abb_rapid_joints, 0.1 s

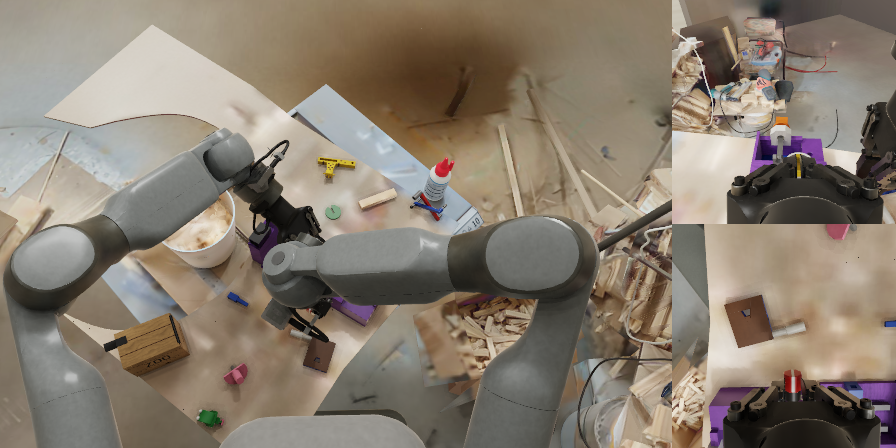R joints 57 74 -96 108 27 -24 -59, 399 -14 66, 13 -6 -99, 54 84 2, 20. L joints 142 70 -88 -62 -70 -15 73, 474 -55 134, -43 -67 -60, -84 54 0, 7. Camera 70 -43 1113, 44 -2 -90, -3 -100 1
T_ROB_R: MoveAbsJ [57.5,74.0,-96.0,108.3,26.5,-23.7,-58.6], vmax, fine, tool0;
T_ROB_R: g_MoveTo 19.7;
T_ROB_L: MoveAbsJ [142.1,70.2,-88.3,-62.0,-70.4,-15.0,73.5], vmax, fine, tool0;
T_ROB_L: g_MoveTo 6.6;

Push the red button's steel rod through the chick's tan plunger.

T_ROB_R: MoveAbsJ [57.5,73.6,-96.3,107.8,26.3,-22.9,-58.7], vmax, fine, tool0;
T_ROB_R: g_MoveTo 0.0;
T_ROB_L: g_MoveTo 5.8;
